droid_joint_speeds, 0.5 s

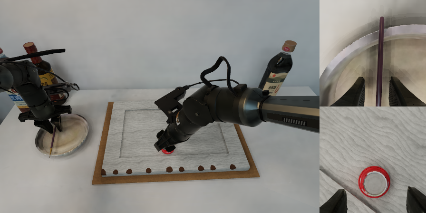R joints 41 108 -72 -4 34 2, 337 -11 82, 30 25 -92, 65 -76 0, 52. L joints 9 124 -92 -3 61 -2, 421 364 34, 0 0 -100, 21 -98 0, 20. Camera 17 15 540, 70 1 -72, -1 -100 -2

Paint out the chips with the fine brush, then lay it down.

[-0.03, -0.52, 0.26, 0.00, 0.06, 0.01, 0.39, 0.00, 0.00, -0.02, 0.00, 0.02, -0.01, 1.00]
